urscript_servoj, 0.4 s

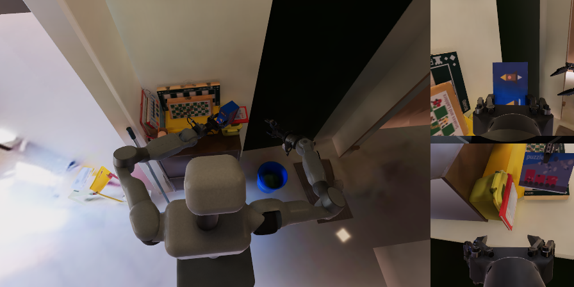R joints -47 22 3 74 -31 37 -1, 623 -394 195, 77 54 -35, 28 20 94, 88. L joints -19 -65 75 -81 -77 -5 -8, 654 -145 269, 61 -76 -23, -79 -61 -8, 59. Camera -163 -29 1449, 48 -3 -88, -9 -100 -1
servoj([-0.8250, 0.3791, 0.0576, 1.2840, -0.5373, 0.6514, -0.0101]) # right
rq_move(3) # right
servoj([-0.3352, -1.1269, 1.3133, -1.4132, -1.3475, -0.0838, -0.1422]) # left
rq_move(88) # left

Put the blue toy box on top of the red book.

rq_move(1) # right
servoj([-0.1796, -1.2625, 1.2514, -1.1648, -1.3103, -0.3076, -0.1352]) # left
rq_move(202) # left
